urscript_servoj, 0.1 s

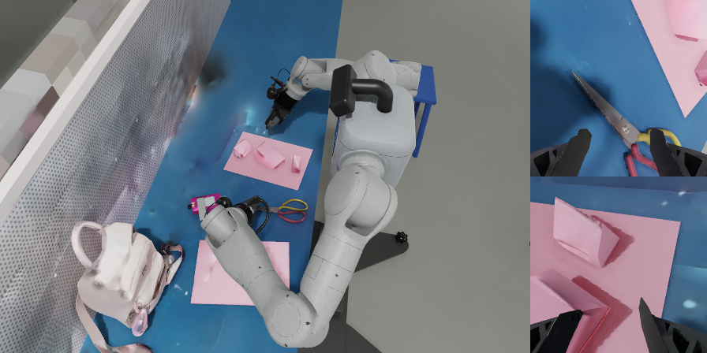R joints -138 -47 124 -126 59 59 8, 298 -321 103, 49 28 -83, 12 -96 -25, 40. L joints 59 -30 -32 -112 -92 59 -6, 281 53 103, -13 -67 -73, -53 -57 62, 40. Camera 119 661 1174, 11 -57 -82, -98 -19 0
servoj([-2.4091, -0.8202, 2.1612, -2.2016, 1.0338, 1.0235, 0.1328]) # right
rq_move(130) # right
servoj([1.0270, -0.5270, -0.5603, -1.9543, -1.5992, 1.0255, -0.0982]) # left
rq_move(130) # left

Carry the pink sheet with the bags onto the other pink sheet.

servoj([-2.4128, -0.8028, 2.1539, -2.2061, 1.0915, 1.0380, 0.0701]) # right
rq_move(132) # right
servoj([0.9970, -0.5760, -0.5376, -1.9696, -1.7147, 1.0364, 0.0739]) # left
rq_move(132) # left
